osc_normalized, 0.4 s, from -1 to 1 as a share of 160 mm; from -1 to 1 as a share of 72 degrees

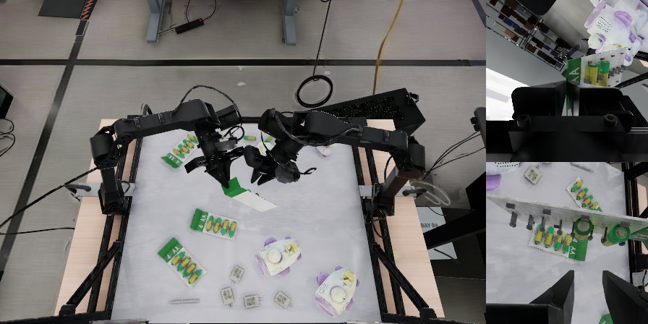R 10 -25 268, -41 55 -73, 2 80 60, 20. L -8 59 283, -87 -40 -28, 49 -69 -54, 1. Camera -287 16 1031, 42 0 -91, 1 -100 1

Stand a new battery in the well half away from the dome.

[-0.021, 0.038, 0.008, 0.000, 0.000, 0.000, 0.54, 0.000, 0.000, 0.000, 0.000, 0.000, 0.000, 1.00]
